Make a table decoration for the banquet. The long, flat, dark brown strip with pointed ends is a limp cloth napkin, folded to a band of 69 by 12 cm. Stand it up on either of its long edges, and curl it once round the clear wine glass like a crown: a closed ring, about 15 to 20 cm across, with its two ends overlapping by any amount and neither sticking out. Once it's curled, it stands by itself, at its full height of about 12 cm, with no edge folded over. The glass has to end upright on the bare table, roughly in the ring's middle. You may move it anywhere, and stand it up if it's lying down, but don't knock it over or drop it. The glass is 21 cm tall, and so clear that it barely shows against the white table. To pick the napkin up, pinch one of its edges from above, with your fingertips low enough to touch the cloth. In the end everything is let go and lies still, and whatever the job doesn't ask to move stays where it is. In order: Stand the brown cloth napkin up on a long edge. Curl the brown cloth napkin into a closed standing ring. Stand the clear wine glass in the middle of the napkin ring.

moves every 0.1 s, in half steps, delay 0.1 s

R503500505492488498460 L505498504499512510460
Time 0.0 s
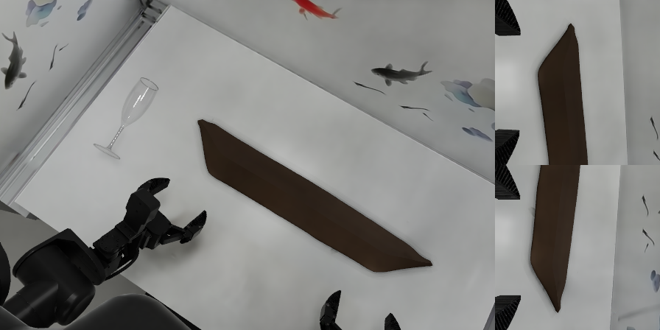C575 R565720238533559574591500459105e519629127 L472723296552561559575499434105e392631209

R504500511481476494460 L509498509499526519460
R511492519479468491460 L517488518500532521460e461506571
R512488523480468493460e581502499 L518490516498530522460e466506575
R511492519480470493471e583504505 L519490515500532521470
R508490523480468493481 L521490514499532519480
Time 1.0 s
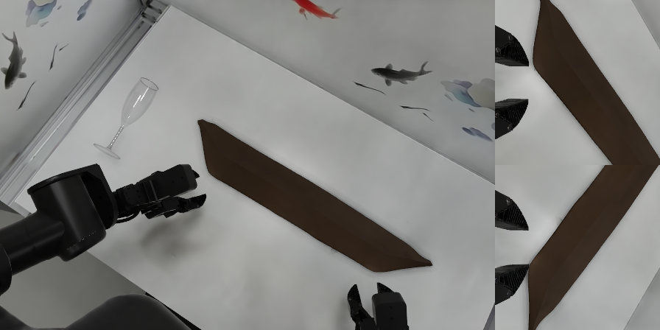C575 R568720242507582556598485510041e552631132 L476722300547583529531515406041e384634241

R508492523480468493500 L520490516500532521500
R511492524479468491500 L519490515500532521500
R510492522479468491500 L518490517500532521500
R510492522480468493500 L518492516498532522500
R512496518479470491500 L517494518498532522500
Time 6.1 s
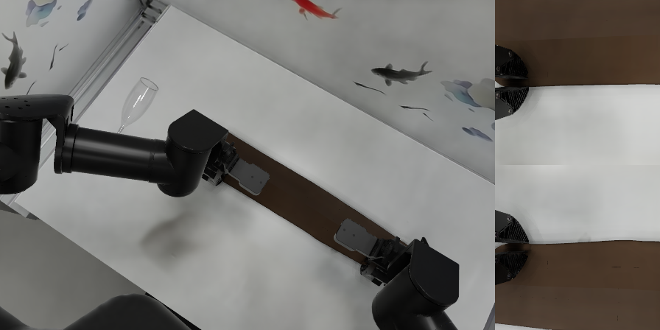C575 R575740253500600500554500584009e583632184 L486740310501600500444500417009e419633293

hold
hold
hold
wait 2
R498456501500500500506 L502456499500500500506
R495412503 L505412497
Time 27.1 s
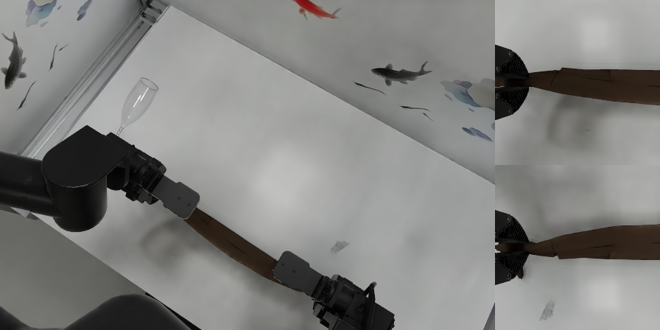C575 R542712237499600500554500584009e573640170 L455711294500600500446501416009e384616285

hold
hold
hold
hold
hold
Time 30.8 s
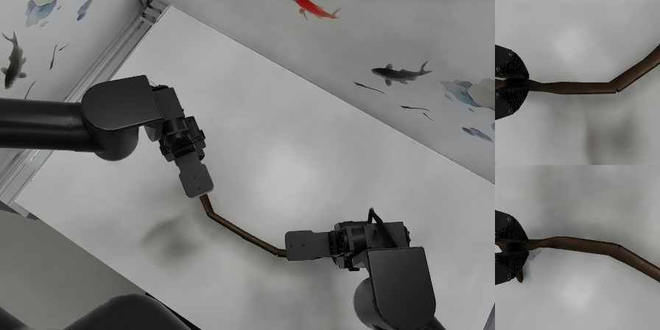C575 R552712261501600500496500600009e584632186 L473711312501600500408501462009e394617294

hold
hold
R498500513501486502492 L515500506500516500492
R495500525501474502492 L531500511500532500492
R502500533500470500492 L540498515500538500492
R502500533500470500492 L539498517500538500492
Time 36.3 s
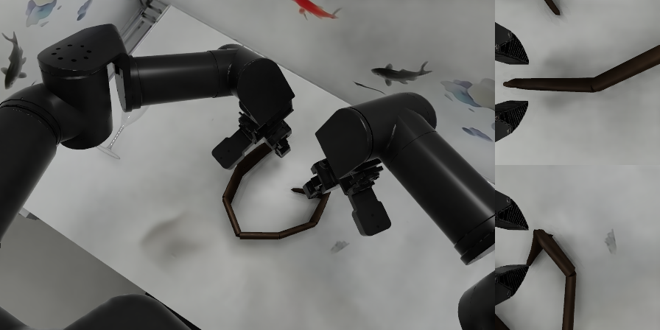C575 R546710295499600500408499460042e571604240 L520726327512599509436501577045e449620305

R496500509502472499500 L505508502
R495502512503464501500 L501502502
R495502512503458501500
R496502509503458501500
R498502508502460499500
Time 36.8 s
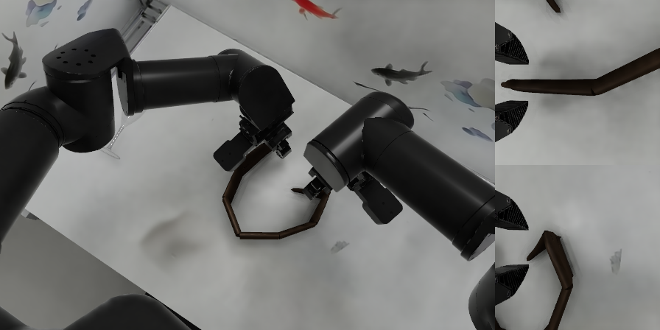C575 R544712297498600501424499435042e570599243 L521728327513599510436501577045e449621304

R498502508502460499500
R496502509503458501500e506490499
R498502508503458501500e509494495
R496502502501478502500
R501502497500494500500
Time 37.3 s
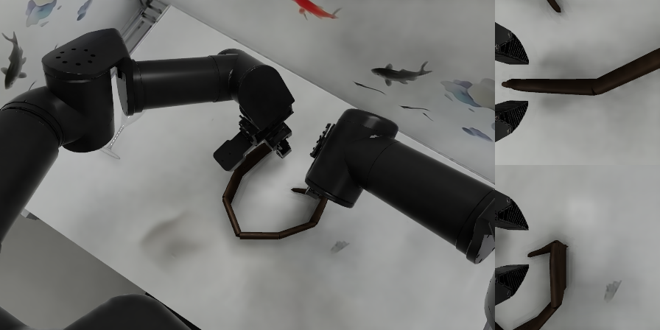C575 R543713299497600502451500413042e570596243 L521727327513599510436501576045e449621304

hold
hold
R499496503
R499496503
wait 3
R500530500502500504500
R500558500503500505500
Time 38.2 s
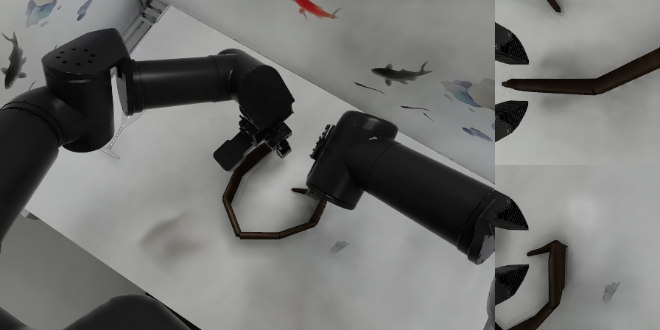C575 R543713300496600503452501412042e570596243 L521727327513599510436501576045e449621304

R504562491502502504500
R502554492502500504500
R500546496501500506500
R503544494e498544480
R502536495501500502500e498542480
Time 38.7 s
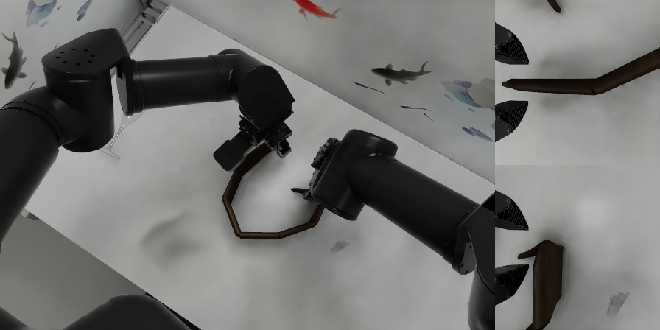C575 R544725300492600505453501412042e569604241 L521727327513599510436501576045e449621304

R493530492500502504500
R497524495
R502520499501502502500
R496518497
R498518496
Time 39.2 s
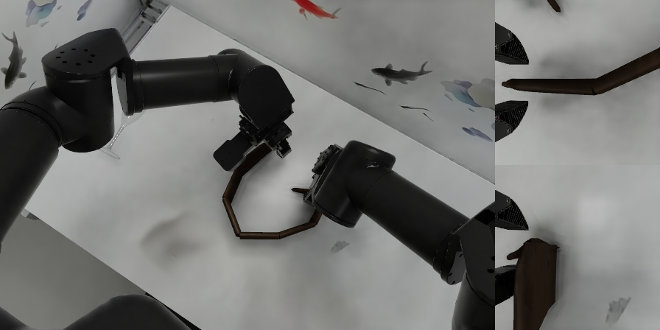C575 R544731299490599506452501412042e569610238 L521727327513599510436501576045e449621304

R499516498
R499516498e496522489
R498510496e499520489
R494506494
R498502496
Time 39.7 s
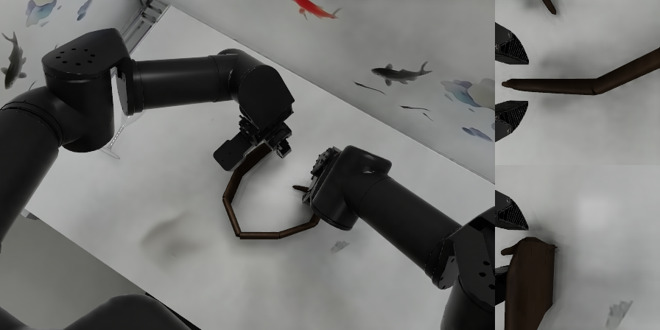C575 R544734299490599507452501412042e568613237 L521727327513599510436501576045e449621304

R499502498
R498502496
R499502498
hold
hold
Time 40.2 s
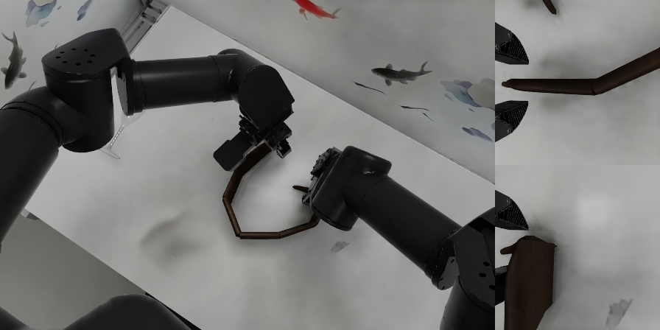C575 R544734299490599506452501412042e568614237 L521727327513599510436501576045e449621304

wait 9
R501500497499500503460 L500500500502500499460
R501502497500500504460 L500500500502500499460
R503502501501502502468 L501500497500504500464
R499502503500504500488 L502498499500508500483
R490500507500508500492 L504498498500518500492
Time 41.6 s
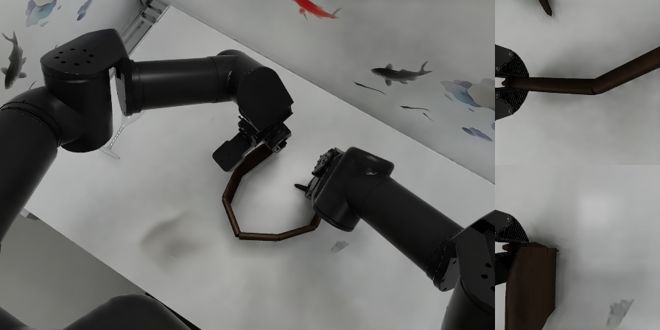C575 R544734299489599507452500413009e568614237 L521728327514599510437501577009e449621304

R482500512500510500492 L504498498502526499492
R475500513498510501492 L503498496502530499492
R475500513499510503492e478520501 L502498495500532500492
R477500512501512502492e480522497 L500500496501532502492
R473502510499514503492 L502498495501532502492
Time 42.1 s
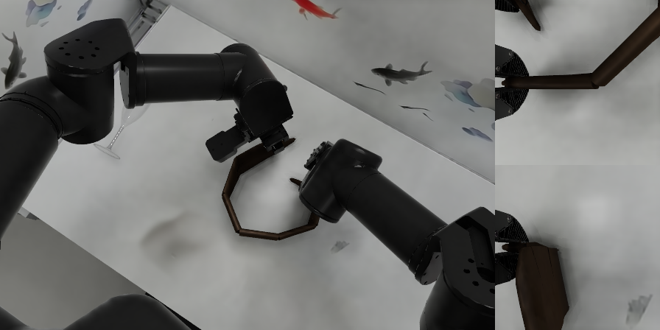C575 R540734302490599507444501417009e563616238 L521728326516598506456501590009e450618306

R471500509499512503492 L502498492500532500492
R473500510500512500492 L502498495502530499492
R479500507500510500492 L502500495502528499492
R477500508501508502492 L500500496501524502492
R485500506500508500492 L499498498501520502492
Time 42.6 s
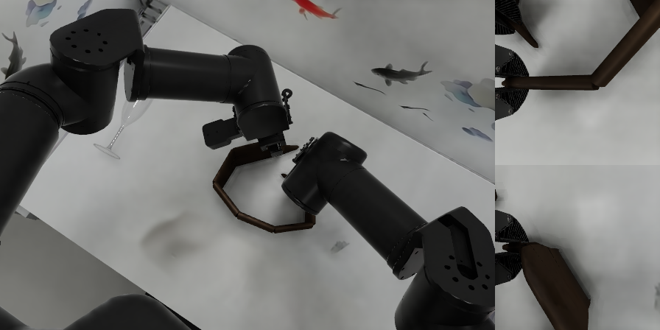C575 R534734305490599509436500423009e558619239 L522728325517598502481501598009e452614308

R489500501 L501498497502512499492
R487500500499504503492 L501500497502510499492
R488500502499506503492 L499500498500514500492
R485502501498506501492 L501500497500516500492
R479502500498506501492 L503498496500516500492
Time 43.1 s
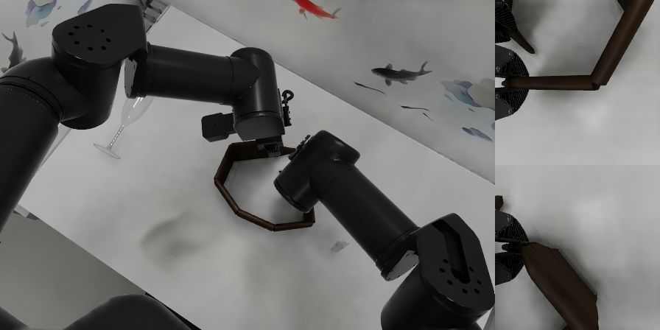C575 R533734306491599510433501426009e555622238 L521728324517599500493501600009e453612308

R478502498 L502498495500510500492
R484500500
R494500501
R494500501
R496500502
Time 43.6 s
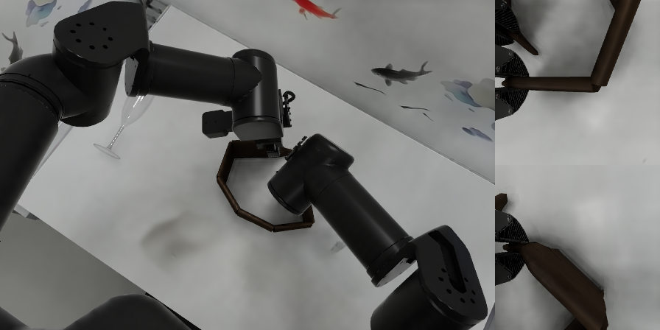C575 R531734306491599510431501428009e554625236 L522727324517599499498501600009e453612309

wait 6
R500500500500500500492 L502502499500500500514
L503502501500500500514
L506502499500500500511
L511502499500500500505
L510502497
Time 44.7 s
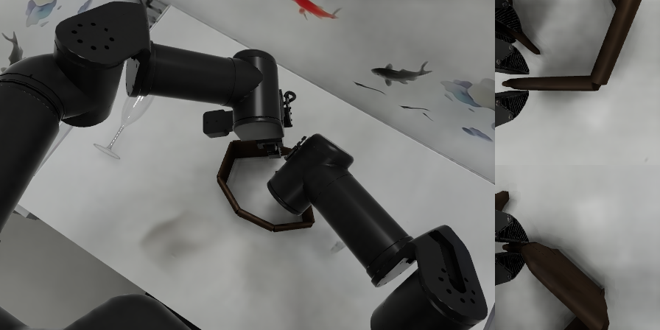C575 R530734306490599510431501427009e554625236 L522727324517599500498500600021e454612308

L510502497
L512502498
L511502496
L505502497
hold
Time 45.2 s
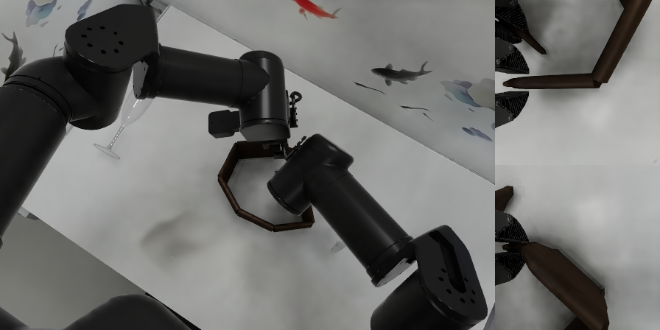C575 R530734306490599510431501427009e554625236 L525727324517599500498500600022e456612308

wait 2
R502500499
R503500501 L502500499497498499500
R510502501497508499492 L504500500
R517502502497514499492 L507500501
R521502505499518498492 L509500500
R523500505499520498492 L509500500
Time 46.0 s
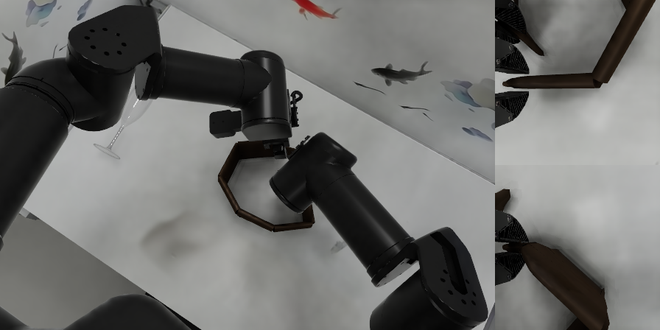C575 R532734306490599510428500430009e554625236 L525728324517599499498501600022e457612307

R523500504497522499492 L508500502
R523500504497520499492 L507500501
R521500505499514498492 L505500502
R519500506499512498492
R519498506499512498492 L503500501
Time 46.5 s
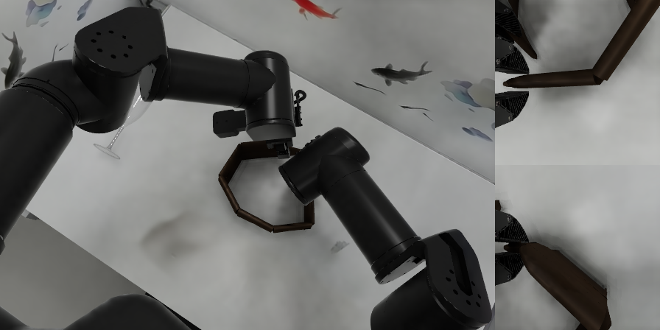C575 R536734306492599512417500443009e554625236 L527728324517598499498502600022e459612306

R519498506499512498492
R519498506499510498492 L503500501
R516498505499508498492
R512498505
R507500505
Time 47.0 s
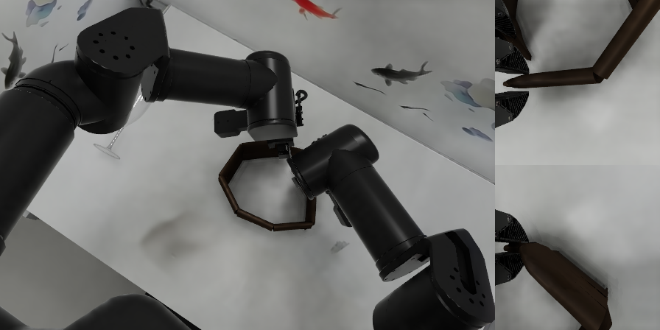C575 R539734306493599512413500450009e555624237 L528728324517598499497502600022e459612306

R506500503
R506498503
R504498503
hold
hold
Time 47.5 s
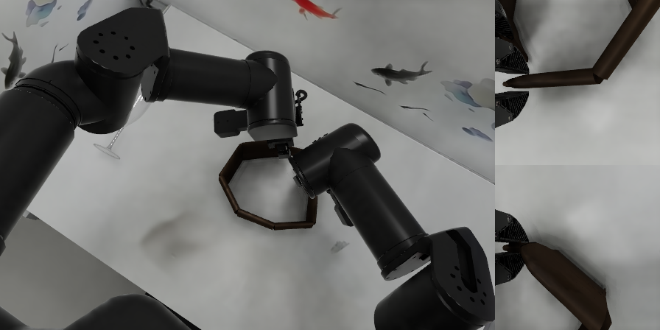C575 R539734307493599512413500451009e555623237 L528728324517598499497502600022e459612306

hold
hold
hold
R500500500500500500526 L500500500500500500514
R500500500500500500526 L500500500500500500514
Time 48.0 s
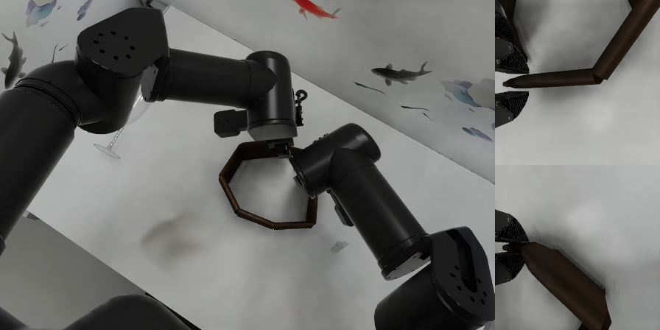C575 R540734307493599512413500451011e555623237 L528728324517598499497502600023e459612306

R500500500500500500521 L500500500500500500511
R500500500500500500508
hold
hold
hold
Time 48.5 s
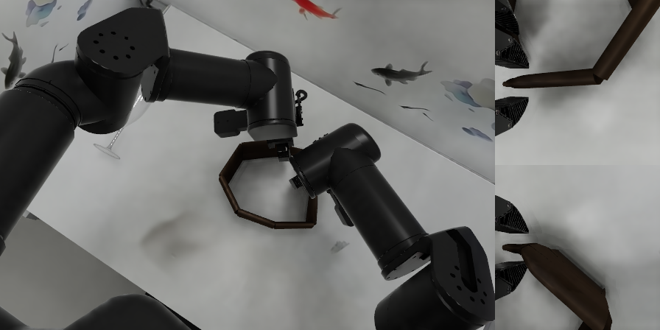C575 R540734307493599512413500451033e555623237 L528728324517598499497502600036e459612306

hold
R500494500
R500488500 L500500500503500501500
R500460500 L501500502
R502434499 L503500496
R504420503
R502448504
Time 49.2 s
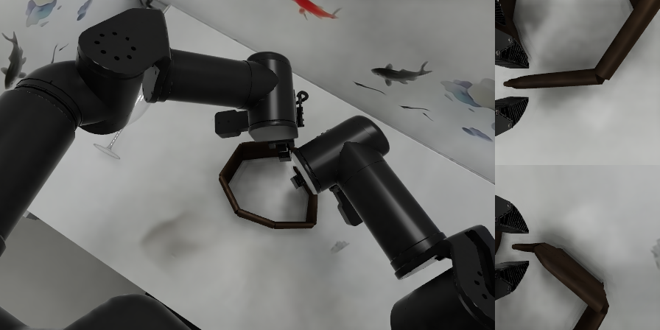C575 R540727306494599512413500451033e559621237 L528728324517599500498501600036e460612306

R504450500 L501500502
R508440489 L503500501
R512424493e546464493 L504500500
R508450498e532466501
R527458487 L504500500
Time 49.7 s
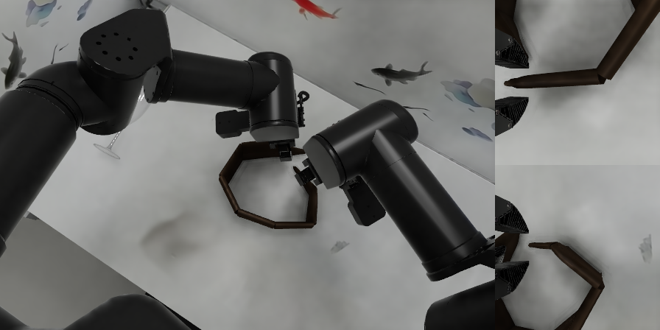C575 R541711304493599512413499451033e569616234 L529728324517599500498500600036e460612306

R532458467 L505500502
R539448463 L507500501
R540456460e560466463 L505500502
R545466453e564460458 L505500502
R559474450 L505500502
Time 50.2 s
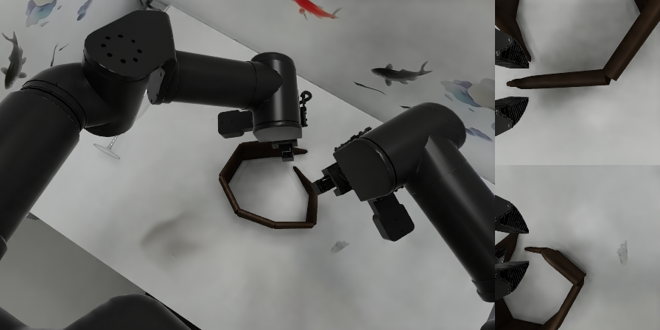C575 R548701296492599512413499451033e580611228 L530728324517599500497501600036e462612305

R538484466 L504500503
R532488467 L504500503
R530490463e537464468 L504500503
R535492460e539458467 L505500502
R536492469 L504500503
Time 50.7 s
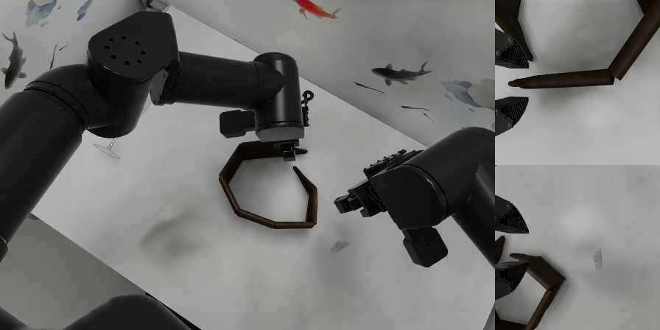C575 R557698287492599512413499451033e590605219 L530728324517599500497501600036e463612305

R521494480
R512494484
R512496484
R515496485e515474490
R511496487e512470493
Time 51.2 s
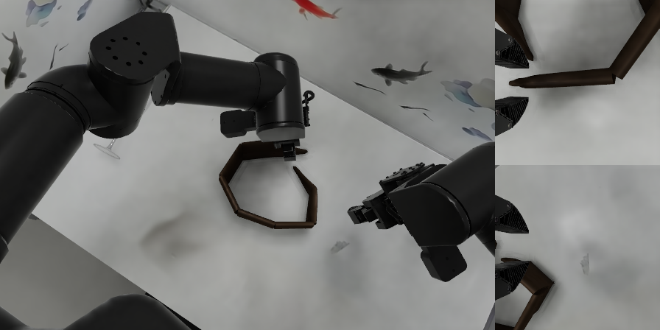C575 R563696281493599512413500451033e595600214 L531728324517599500497501600036e463613305

R515496490
R510498490 Le500510496
R504498491 Le499510494
R505498493 L502502495
R507498492
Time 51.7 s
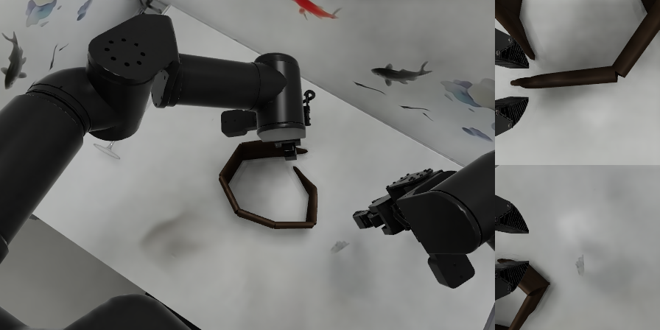C575 R565696279493599512413500451033e597597213 L531728325517599500498500600036e463613304

R505498493e505484497
R503498496e504484500
hold
hold
hold
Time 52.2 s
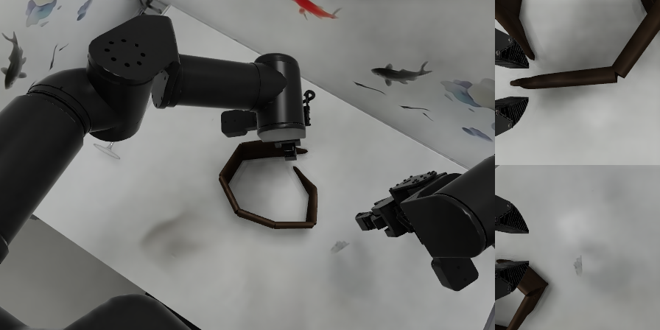C575 R566695278493599512413500451033e597595212 L531728325517599500498500600036e463614304

hold
L500500500500500500464
L500500500500500500464
L500500500500500500474
L500500500500500500492
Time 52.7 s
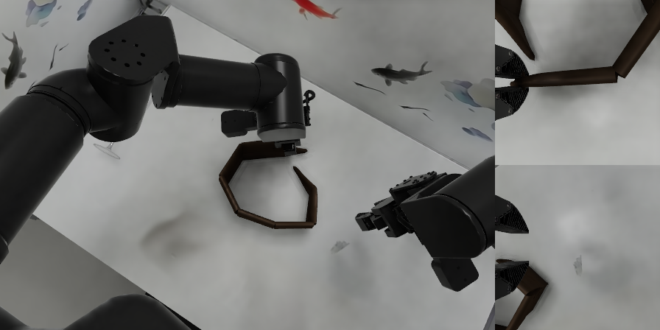C575 R566695278493599512413500451033e597595212 L531728325517599500498500600009e463614304

L500500500500500500492
L500500500500500500492
L501500497498504501492
L501498497498508501492
L504498495500516500492
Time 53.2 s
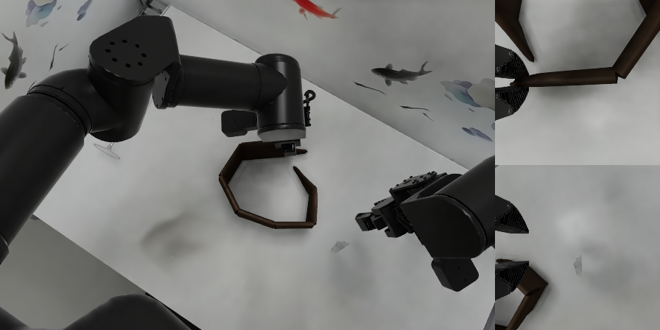C575 R566695278493599512413500451033e597595212 L531728324517599499499501600009e463613304

L508498489500524500492
L511500483500534500492
L515498481502538499492
L515498481502540499492
L517500477500542500492
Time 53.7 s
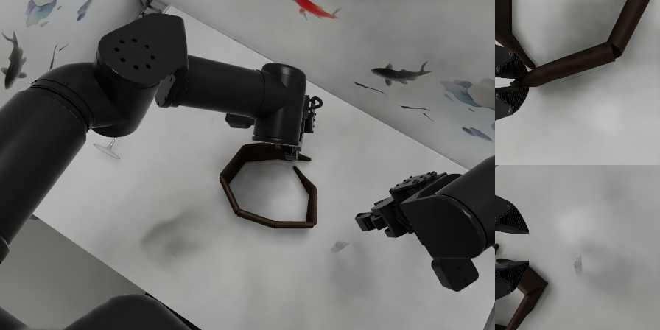C575 R566695278493599512413500451033e597595212 L534728321516599495524501597009e465611304

L519500476501542502492
L519500476501540502492
L518498479501540502492
L515500481500538500492
L509500488500524500492e502508495
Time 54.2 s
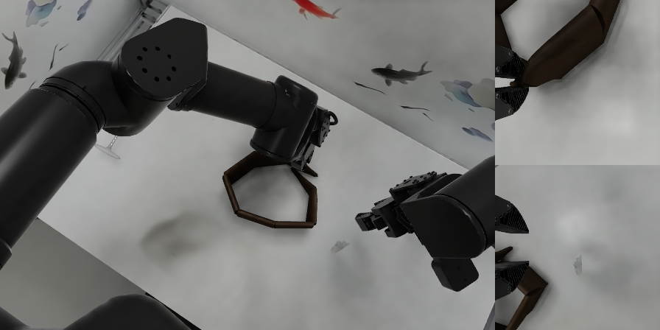C575 R566695278493599512413500451033e597595212 L538728314513599490554501584009e469610303

L505500493501522502492e498510496
L506500485500524500492
L507500487500524500492
L502500492500514500492
L502498495500520500492
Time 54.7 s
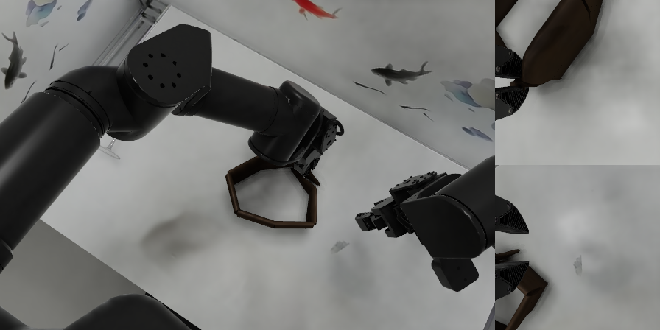C575 R566695278493599512413500451033e597595212 L541728311511599487572501569009e470611302

L500498491500532500492
L500500496501524502492
L496500497501524502492
L495500496501530502492e496510497
L493500499501520502492e493510499
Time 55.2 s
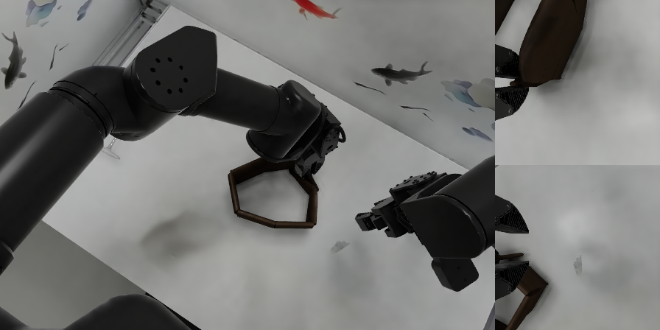C575 R566695278493599512413500451033e597595212 L541728309508599485586501551009e472611301

L498500496
hold
hold
hold
hold
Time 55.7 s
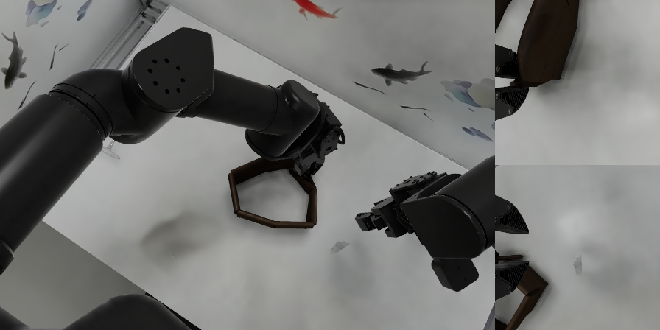C575 R566695278493599512413500451033e597595212 L541728309507599485589501546010e471612301

hold
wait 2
L498500501500500500533
L500500500500500500533
L500500500500500500528
L500500500500500500512
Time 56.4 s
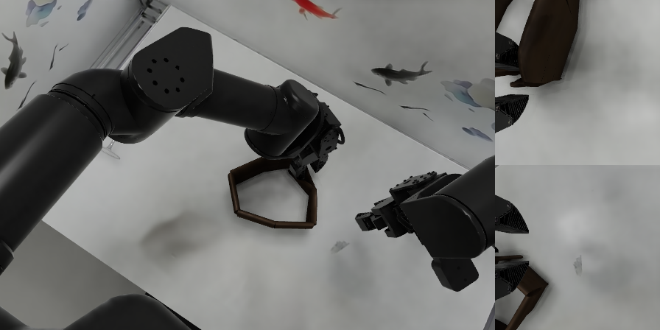C575 R566695278493599512413500451033e597595212 L540728309507599485589501546034e471612301

hold
hold
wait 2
L496498509503486501500
L490498519505472502500
L488496520505464504500
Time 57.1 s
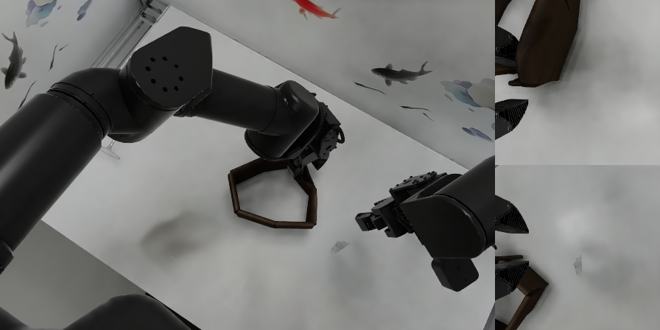C575 R566695278493599512413500451033e597595212 L540728310507599487585501552041e470612301

L491496516505462504500
L492496511505462504500
L489500506505462504500
L489502506503462505500e499520489
L490502503503462505500e501522486
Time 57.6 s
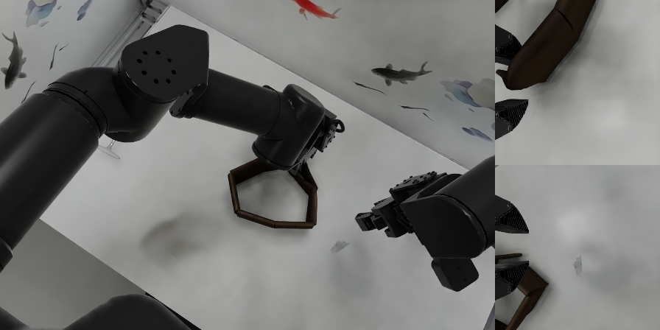C575 R566695278493599512413500451033e597595212 L537727315506600494563500578041e470612301

L490504499501460506500
L490504499501460506500
L487504500501460506500
L484506500501460506500
L480510497501460506500
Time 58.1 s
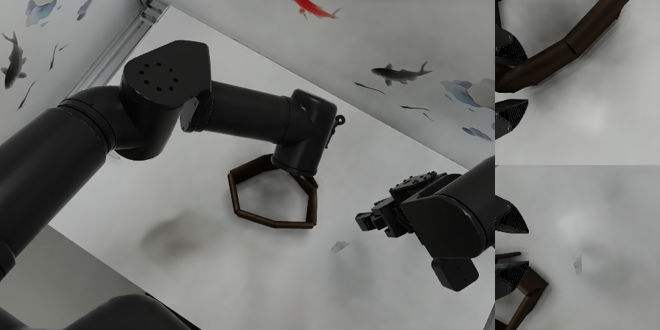C575 R566695278493599512413500451033e597595212 L534727316502600499532501595041e471616298

L475514495500460504500
L465518494499460503500
L459518492498460501500
L446518493500458500500
L441518489500458500500
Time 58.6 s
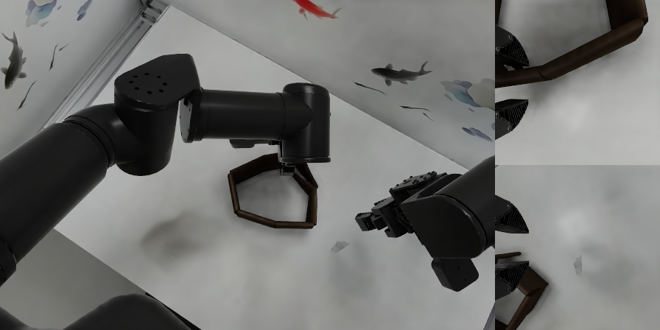C575 R566695278493599512413500451033e597595212 L526730317500600501497499600041e469621295

L441514489500462500500
L450510491500464500500
L469504501497478499500
L484504509497490499500e490488515
L494500522e504476520
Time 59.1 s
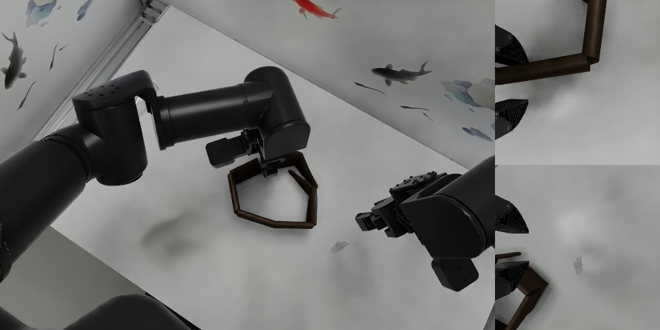C575 R566695278493599512413500451033e597595212 L515733316499600502471498596041e458629295

L490500533
L495500523
L498500517
L502496504497500499500
L503492494
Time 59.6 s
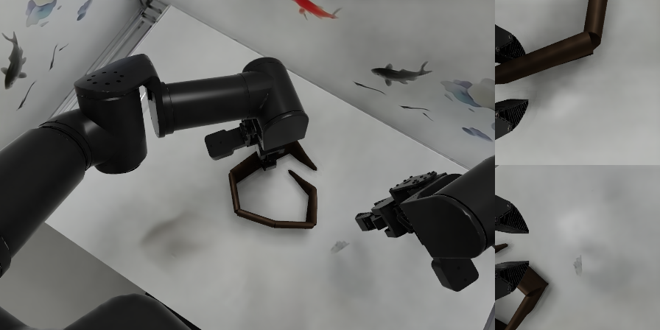C575 R566695278493599512413500451033e597595212 L515733321499600502470498595041e459625298

L500448488496500500500
L502404487495500498500e470468537
L504382500496496497500e467462541
L500380512502494499500
L500428504
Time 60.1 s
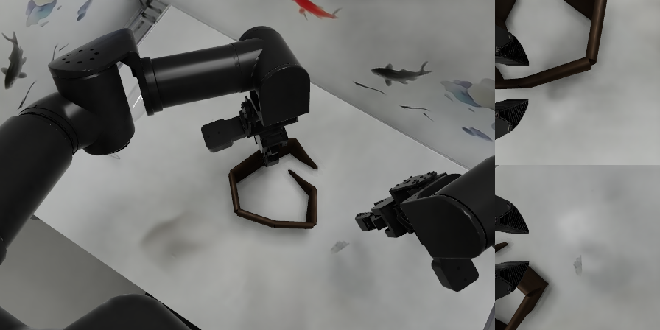C575 R566695278493599512413500451033e597595212 L514714319499600499468500595041e455620303

L504478500
L495504496
L496502497
hold
hold
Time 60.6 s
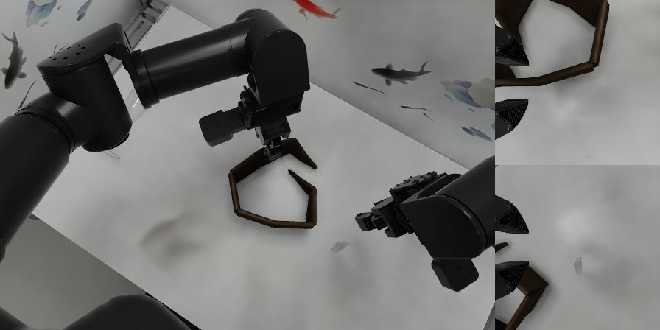C575 R566695278493599512413500451033e597595212 L515708320500600499467501594041e453620304

hold
hold
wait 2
L508520502
L517542507
L523558508
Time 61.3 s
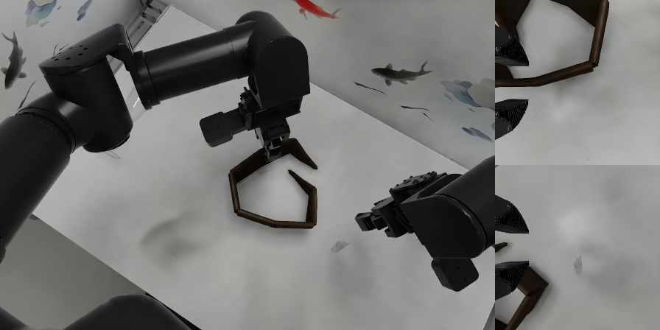C575 R566695278493599512413500451033e597595212 L516711320500600498467502594041e454619304

L521564509e546482493
L514554508e542482493
L503544514
L504540511
L506536503
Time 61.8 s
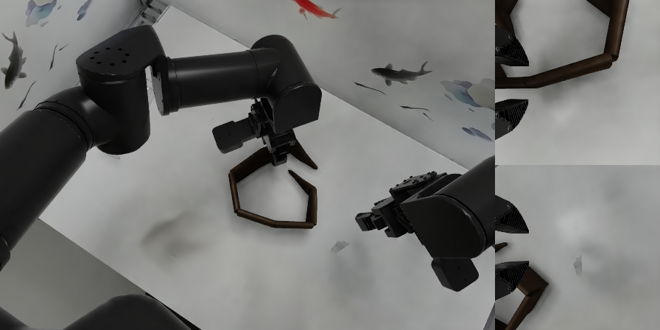C575 R566695278493599512413500451033e597595212 L520725321500600499467501594041e463618302

L505530504
L504522503
L501518502
L503516501
L503516501e519498489
